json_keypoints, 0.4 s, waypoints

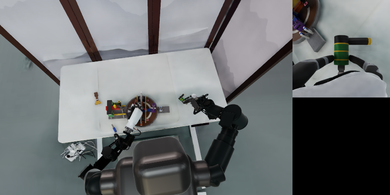R 449 -257 61, 17 69 -70, 65 -61 -45, 25, tips -30 131 184, -35 171 192, -34 130 137, -57 133 135, -75 133 133. L 417 88 157, 85 24 -46, 33 -93 13, 27, tips 47 128 182, 54 171 190, 48 129 136, 70 130 131, 89 132 128. Camera 40 19 1244, 36 -2 -93, -8 -100 -2
{"right": {"points": [429.3, -340.4, 145.0, 435.1, -243.5, 71.2, 463.9, -270.8, 50.9], "thumb": [-30.2, 130.6, 183.6], "index": [-35.5, 171.3, 191.6], "middle": [-34.4, 130.3, 137.1], "ring": [-57.1, 132.6, 135.4], "little": [-75.4, 132.6, 133.3]}, "left": {"points": [314.3, 59.3, 212.7, 424.6, 65.8, 160.2, 408.9, 109.8, 153.8], "thumb": [47.4, 128.3, 181.6], "index": [54.1, 171.0, 189.7], "middle": [47.9, 129.1, 135.6], "ring": [69.6, 130.2, 131.1], "little": [88.6, 132.1, 128.1]}}

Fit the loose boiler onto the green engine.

{"right": {"points": [428.4, -334.6, 153.3, 444.9, -235.4, 87.2, 456.1, -247.1, 75.5], "thumb": [-30.5, 130.0, 183.9], "index": [-35.5, 171.4, 191.6]}, "left": {"points": [314.7, 59.7, 212.7, 425.5, 65.2, 160.4, 408.7, 111.8, 153.7], "thumb": [47.0, 129.4, 181.1], "index": [53.8, 169.6, 189.4], "ring": [69.5, 130.2, 130.9]}}
